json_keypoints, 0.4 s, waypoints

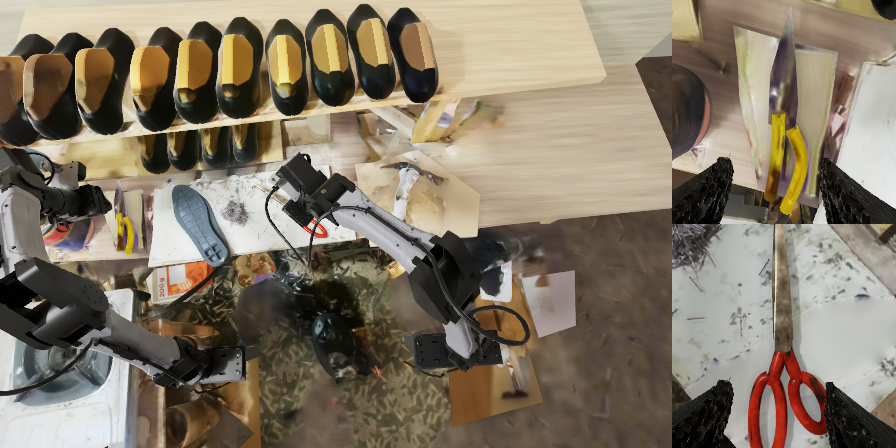R 369 56 89, 28 35 -89, 77 -64 -1, 56. L 377 543 114, 24 5 -97, 23 -97 1, 54. Camera 67 -20 878, 30 -2 -96, -6 -100 0
{"right": {"points": [335.0, 13.7, 195.8, 339.5, 80.4, 89.1, 398.2, 31.7, 88.3]}, "left": {"points": [348.3, 537.3, 230.8, 385.2, 507.1, 114.5, 368.2, 579.6, 114.1]}}

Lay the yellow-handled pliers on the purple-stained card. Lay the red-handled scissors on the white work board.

{"right": {"points": [332.5, 7.4, 224.1, 339.9, 76.6, 119.1, 398.7, 27.8, 118.9]}, "left": {"points": [340.9, 532.2, 246.5, 378.5, 502.1, 130.4, 361.4, 575.3, 130.2]}}
